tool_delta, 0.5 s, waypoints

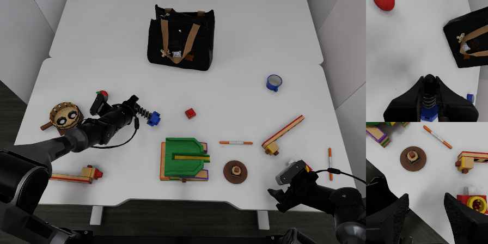R 285 744 163, -31 87 39, 77 -1 63, 59. L -164 742 422, 27 66 70, 57 -70 44, 16. Camera 848, 0 90 45, 100 0 0

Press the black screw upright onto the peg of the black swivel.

R500500500500500500499 L426596510461490566484
